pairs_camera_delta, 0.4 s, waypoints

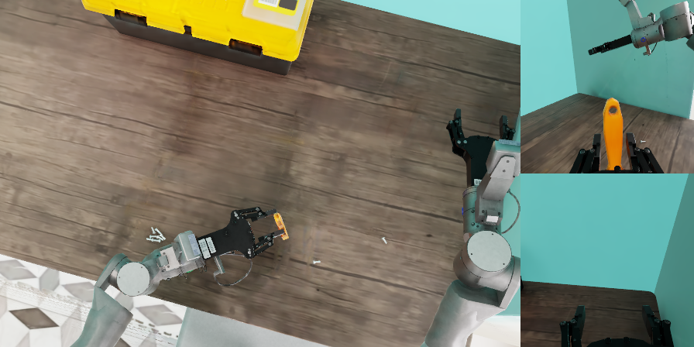R 378 -92 1113, 14 -87 47, 99 14 -3, 70. L 24 89 1159, 94 -34 0, 34 92 -18, 30. Camera 1325, 0 -21 -98

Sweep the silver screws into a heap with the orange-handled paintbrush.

L: position x=+50 y=+3 z=+3 rotation rx=+0.3 ry=+0.3 rz=+1.9 grip=-30
